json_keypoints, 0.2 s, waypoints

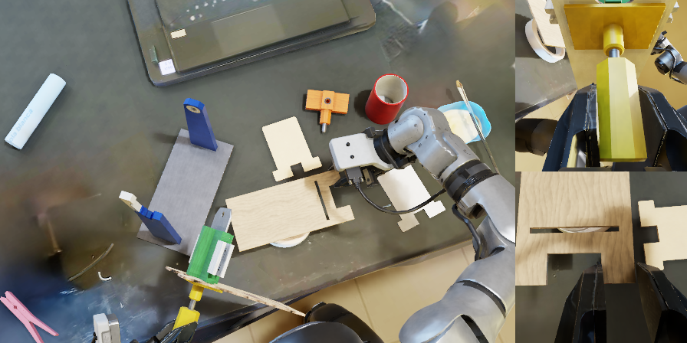R 277 -215 69, 16 60 -79, 97 -25 1, 23. L 177 99 159, 23 -97 -11, -42 -19 89, 26. Camera 96 35 979, 26 -15 -95, -49 -87 0
{"right": {"points": [258.1, -286.4, 162.8, 256.1, -209.3, 68.4, 298.2, -220.1, 68.7]}, "left": {"points": [149.4, 215.1, 172.1, 167.3, 94.5, 179.9, 186.4, 103.4, 139.1]}}

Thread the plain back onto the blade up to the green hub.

{"right": {"points": [258.1, -286.4, 162.9, 267.1, -212.0, 68.6, 286.8, -217.1, 68.7]}, "left": {"points": [149.5, 215.1, 172.0, 172.7, 97.0, 168.4, 181.1, 100.9, 150.6]}}
